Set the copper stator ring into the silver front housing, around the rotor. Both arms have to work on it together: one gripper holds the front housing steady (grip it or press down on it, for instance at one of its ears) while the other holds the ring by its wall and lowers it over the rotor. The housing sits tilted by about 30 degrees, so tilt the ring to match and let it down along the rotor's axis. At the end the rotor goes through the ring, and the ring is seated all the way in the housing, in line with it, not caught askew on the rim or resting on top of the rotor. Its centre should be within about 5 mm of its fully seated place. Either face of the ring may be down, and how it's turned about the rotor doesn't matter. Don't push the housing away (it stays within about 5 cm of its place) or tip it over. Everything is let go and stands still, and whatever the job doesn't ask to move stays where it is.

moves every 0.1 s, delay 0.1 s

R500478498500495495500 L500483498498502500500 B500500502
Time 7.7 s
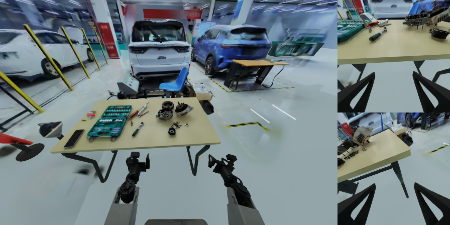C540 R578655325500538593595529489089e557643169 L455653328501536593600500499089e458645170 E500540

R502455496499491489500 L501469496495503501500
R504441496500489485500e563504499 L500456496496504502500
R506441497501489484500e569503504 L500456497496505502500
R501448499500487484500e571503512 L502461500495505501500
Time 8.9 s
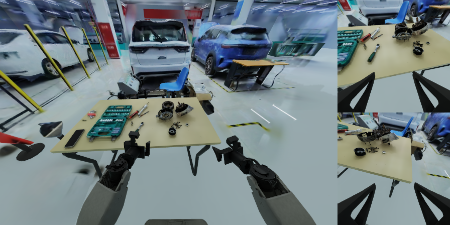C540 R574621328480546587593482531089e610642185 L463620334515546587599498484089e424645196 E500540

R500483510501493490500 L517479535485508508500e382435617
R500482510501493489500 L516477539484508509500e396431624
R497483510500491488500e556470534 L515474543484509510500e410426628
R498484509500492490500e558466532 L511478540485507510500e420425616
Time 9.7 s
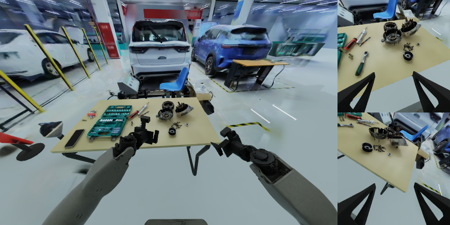C540 R570613333473552581579464550089e642624206 L476612346526557578596497471089e398631232 E500540

R500478513501490485500e551441545 L512468551484507510500e458407612
R500478513501490486500e544443542 L511467552485507510500e463406608
R502481511501493489500e533454532 L506470546486505510500e465409595
R503482510502495491500e526459526 L505470545487505509500e470411589
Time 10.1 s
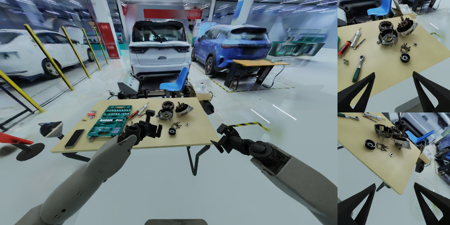C540 R568610336471556577568455558089e655610217 L481609351529562573594497465089e393622246 E500540

R503484508502496493500 L503470544488504509500e473413582
R501487506502497495500 L501471542489503508500e477416575
R500489505501497496500 L500472539490502507500e479420567
R501491504501498496500e512475512 L498474537491502507500e481424559
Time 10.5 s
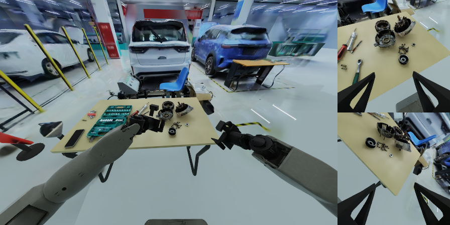C540 R567607338470559575561451563089e662598225 L484605357530568567592498461089e389610259 E500540

R502490505502499496500e513472512 L497476534492501506500e482428552
R504488505502498496500 L496478531493501505500e484432545
R503487506502498497500 L495480528494500505500e486437539
R501491504501498497500 L495482525495500504500e487442532
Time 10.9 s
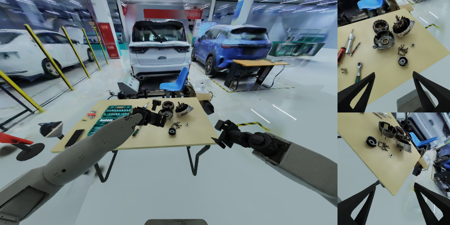C540 R568605339470559575557448564089e664592228 L486603361530571563591498459089e387600267 E500540

R501494502e505487506 L494485520497499503500e490454524
R502493502e505488503 L493488516498499503500e492466516
R503492502 L492490512e495478510
R502493502 L493493508
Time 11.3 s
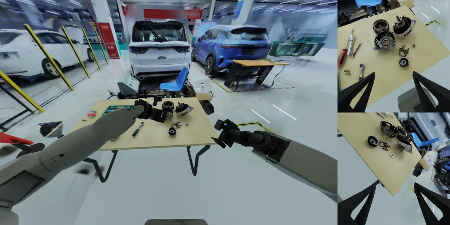C540 R568605339470560574555447565089e665590229 L485599366528574561591500458089e385590273 E500540

R501495501 L496501502
R501496500 L498506500
R500498500 L498507500
L498505500
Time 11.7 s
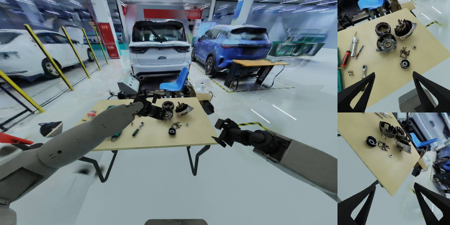C540 R568604339471560575555447564089e665589229 L485597366528573562591500459089e384588274 E500540

L498505500
L499503500
hold
hold
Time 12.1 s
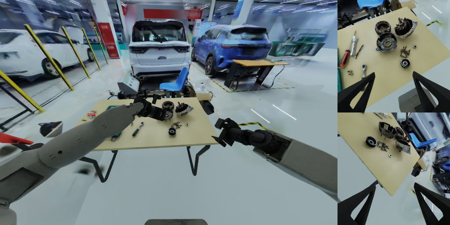C540 R568604340471559575556447564089e665589230 L484598366528574562591500459089e384589274 E500540

hold
B505501500
B510501500
B515501500
B518502500
B519502500
B520502500
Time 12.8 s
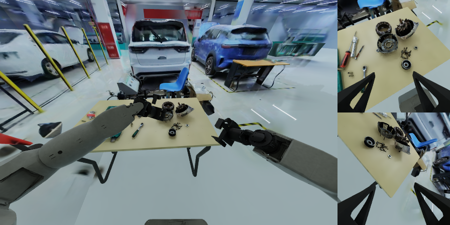C540 R566606338471559575556447564089e663592228 L482601365528574561591500459089e382591273 E500540

B520502500
B520503500
B520503500
B520503500
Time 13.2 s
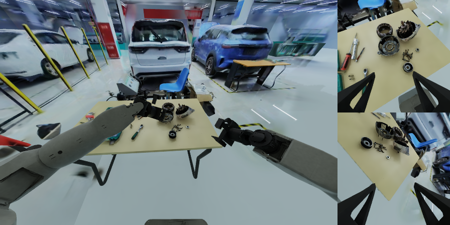C540 R569607337470559575555447564089e667592227 L485601363527574562592500460089e386591270 E500540

B520502500
B520502500
B520502500
B520503500
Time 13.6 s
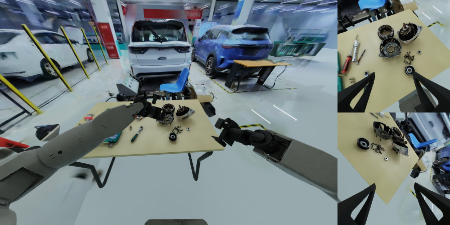C540 R567607338470559575555447564089e665593228 L483602364527574562592500460089e383592270 E500540

B519503500
B519503500
B519502500
B520502500
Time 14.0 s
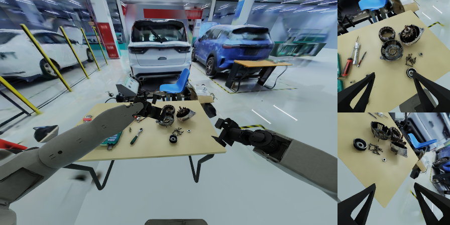C540 R568606343470559575555447564089e666592233 L484601369527574562591500460089e384591276 E500540

B520502500
B520502500
B520503500
B520503500
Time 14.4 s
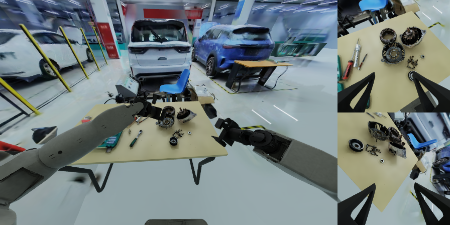C540 R567606338471559575555447564089e664592228 L483601365527574562591500459089e383591272 E500540

B520503500
B520503500
B520502500
B520502500
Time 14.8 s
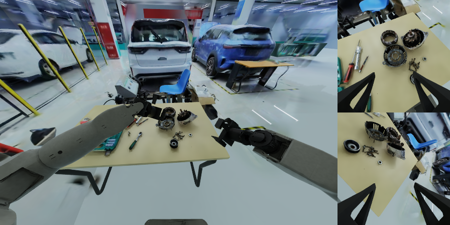C540 R570605342471559575556447564089e666591231 L486600369528574561591500459089e385590277 E500540

B520502500
B519502500
B519503500
B519503500
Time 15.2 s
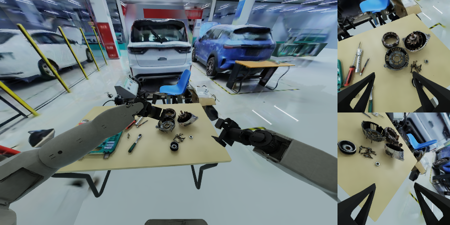C539 R571605342471559575555447564089e669590232 L487599368527574562591500459089e387589275 E500540

B520503500
B520502500
B520502500
B520502500
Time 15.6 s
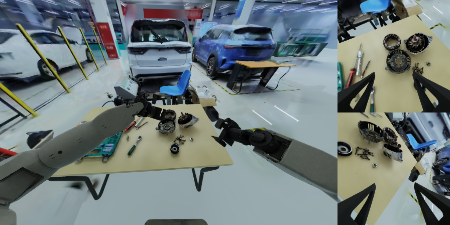C541 R569610337470559575555447565089e668596229 L485605363527574562592500461089e386595269 E500540

B520502500
B520503500
B520503500
B520503500
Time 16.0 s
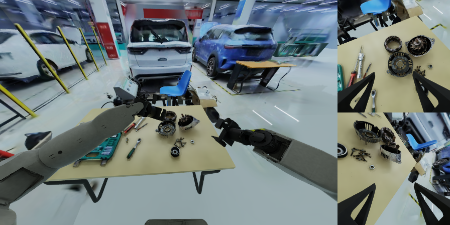C540 R568604340470559575555447564089e667590231 L484599366527574562592500460089e385589272 E500540

B520503500
B520502500
B520502500
B519502500
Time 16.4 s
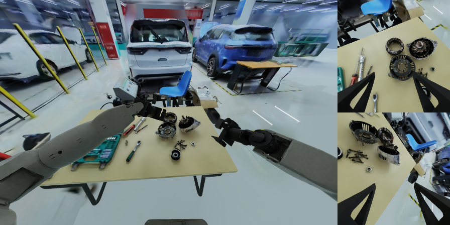C541 R568609334471559575556447564089e665595223 L484604360528574561591500459089e384594268 E500540

B519502500
B519503500
B520503500
B520503500
